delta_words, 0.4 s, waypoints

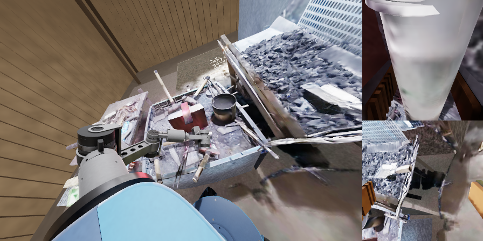R 511 144 -238, 53 62 58, 27 53 -80, 68. L -165 777 480, -40 81 43, 8 50 -87, 34. Base. Head 47 58. Camera 833, -27 71 65, 94 35 0

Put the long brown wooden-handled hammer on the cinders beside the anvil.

R right 0 L right 1 up 21 near 2 tipaway 3 close 34 B500500500 E500500
